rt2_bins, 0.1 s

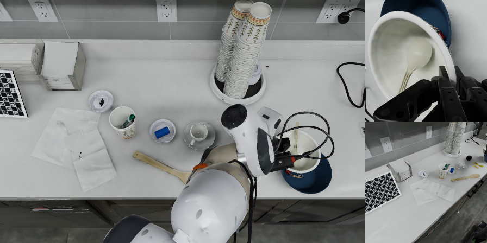R 491 -388 127, 4 -55 -84, -6 83 -55, 12. Camera 122 -73 1075, 46 -1 -89, 0 -100 1

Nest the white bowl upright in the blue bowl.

0 123 119 127 128 128 126 218
